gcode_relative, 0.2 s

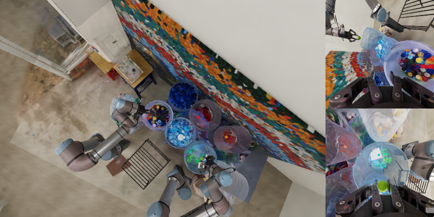R 345 -360 372, 4 21 -98, -96 27 1, 31. L 506 142 379, 16 -81 -57, -12 56 -82, 53. Camera 476 56 1569, 8 4 -100, 43 -90 0

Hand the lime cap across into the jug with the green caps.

T1 G91 G1 X0.5 Y1.3 Z0.0 A0.0 B0.0 C0.0 S0.2
